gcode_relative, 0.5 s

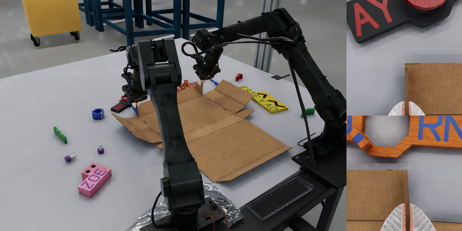R 549 -192 57, 41 2 -91, 2 -100 -2, 2. L 545 124 53, 41 -1 -91, 0 -100 2, 2. Camera -404 589 625, 71 -48 -51, -56 -83 0

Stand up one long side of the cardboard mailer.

T1 G91 G1 X-26.7 Y-2.7 Z1.8 A0.1 B-18.6 C-2.7 S0.0
T2 G91 G1 X-10.2 Y0.5 Z1.9 A0.2 B-18.7 C-2.4 S0.0
